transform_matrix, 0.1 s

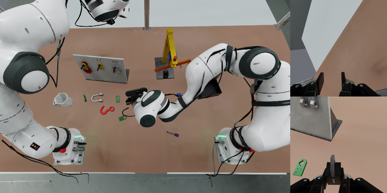R 269 96 97, 63 22 -74, 27 -96 -6, 27. L 704 284 347, 51 50 -70, -51 -49 -71, 38. Camera -53 19 935, 36 1 -93, -1 -100 -1
right matrix: 0.729 0.271 0.629 0.269 0.163 -0.961 0.225 0.096 0.665 -0.061 -0.745 0.097; gripper: 0.027
left matrix: 0.698 -0.506 0.507 0.704 -0.716 -0.487 0.501 0.284 -0.006 -0.712 -0.702 0.347; gripper: 0.038

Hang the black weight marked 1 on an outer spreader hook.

right matrix: 0.716 0.430 0.550 0.260 0.266 -0.896 0.354 0.060 0.645 -0.107 -0.756 0.132; gripper: 0.000
left gripper: 0.037
